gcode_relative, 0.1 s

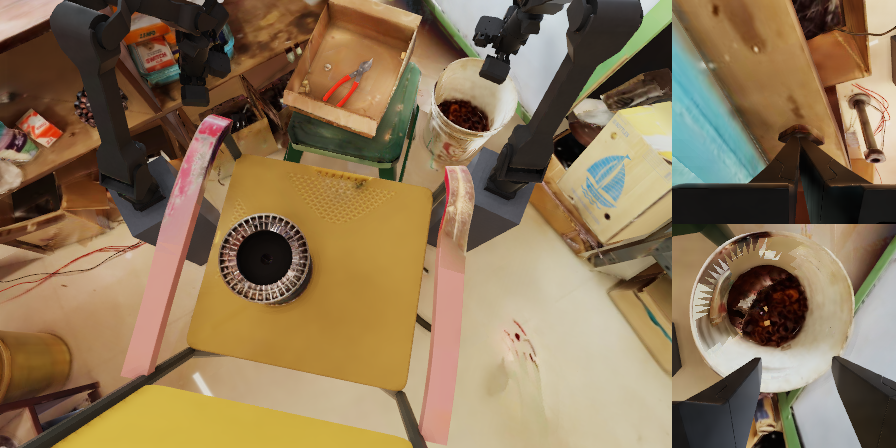R 347 -444 34, 16 -2 -99, 88 -45 15, 45. L 313 338 20, 6 39 -92, -99 -11 -11, 0. Camera -294 -11 903, 25 -1 -97, -3 -100 0

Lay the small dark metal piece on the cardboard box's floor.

T1 G91 G1 X0.0 Y0.0 Z0.0 A0.0 B0.0 C0.0 S44.9
T2 G91 G1 X-1.4 Y1.0 Z-1.1
